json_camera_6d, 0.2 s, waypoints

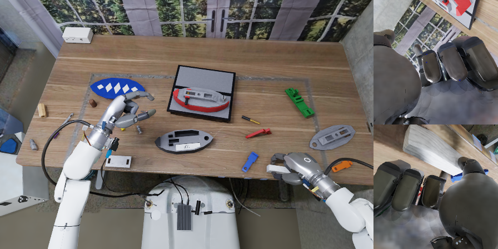R 331 169 832, -32 35 88, -15 90 -41, 21, tips -65 -148 226, -64 -180 226, -31 -144 132, -12 -150 120, 3 -158 114. L -113 -59 697, 95 -2 30, -18 -83 52, 38, tips -70 141 222, -69 189 223, -29 146 128, -12 151 120, 5 160 111. Camera 855, -2 -42 -91
{"right": {"position": [0.331, 0.169, 0.832], "rotation": [0.934, 0.262, 0.241, -0.146, 0.900, -0.411], "gripper": 0.021, "thumb": [-0.065, -0.148, 0.226], "index": [-0.064, -0.180, 0.226], "middle": [-0.031, -0.144, 0.132], "ring": [-0.012, -0.150, 0.120], "little": [0.003, -0.158, 0.114]}, "left": {"position": [-0.113, -0.059, 0.697], "rotation": [-0.238, 0.552, 0.799, -0.185, -0.833, 0.521], "gripper": 0.038, "thumb": [-0.070, 0.141, 0.222], "index": [-0.069, 0.189, 0.223], "middle": [-0.029, 0.146, 0.128], "ring": [-0.012, 0.151, 0.120], "little": [0.005, 0.160, 0.111]}}

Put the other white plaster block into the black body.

{"right": {"position": [0.331, 0.169, 0.832], "rotation": [0.934, 0.262, 0.241, -0.146, 0.900, -0.411], "gripper": 0.000, "thumb": [-0.065, -0.148, 0.226], "index": [-0.064, -0.180, 0.226], "middle": [-0.031, -0.144, 0.132], "ring": [-0.012, -0.150, 0.120], "little": [0.003, -0.158, 0.114]}, "left": {"position": [-0.076, -0.034, 0.689], "rotation": [-0.431, 0.453, 0.780, -0.214, -0.891, 0.400], "gripper": 0.040, "thumb": [-0.069, 0.141, 0.222], "index": [-0.068, 0.188, 0.223], "middle": [-0.029, 0.146, 0.128], "ring": [-0.012, 0.151, 0.121], "little": [0.005, 0.160, 0.111]}}
